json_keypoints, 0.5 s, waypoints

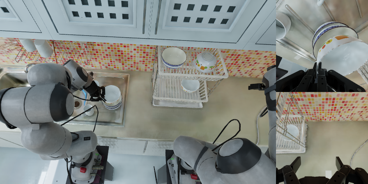R 348 -655 394, 48 -1 -88, -1 -100 0, 88. L 356 235 140, -18 -50 -85, 78 -60 19, 7. Camera -156 -5 1109, 52 1 -85, 5 -100 2
{"right": {"points": [290.4, -654.5, 498.7, 349.0, -601.2, 393.7, 347.6, -709.1, 393.5]}, "left": {"points": [376.6, 294.8, 242.4, 366.0, 227.2, 142.9, 345.1, 243.2, 137.9]}}

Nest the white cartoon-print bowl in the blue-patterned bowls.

{"right": {"points": [290.4, -654.5, 498.7, 349.0, -601.1, 393.7, 347.6, -709.1, 393.5]}, "left": {"points": [374.5, 292.9, 218.5, 366.2, 228.3, 117.2, 350.9, 240.3, 112.8]}}
